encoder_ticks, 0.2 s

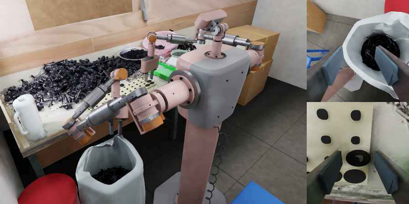R joints -5 90 13 -58 76 93 49, 547 -73 34, 9 4 -99, 12 -99 -3, 46. L joints -135 -62 154 -123 -87 134 155, 252 381 2, -43 36 -83, 88 37 -30, 47. Camera -487 752 740, 63 -53 -56, -64 -77 0
1991,3074,2195,1393,2907,3110,2608,46,507,1348,3801,644,1054,3571,3815,47

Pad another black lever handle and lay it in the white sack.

1991,3074,2195,1393,2907,3110,2608,46,428,1269,3803,674,893,3641,3739,45
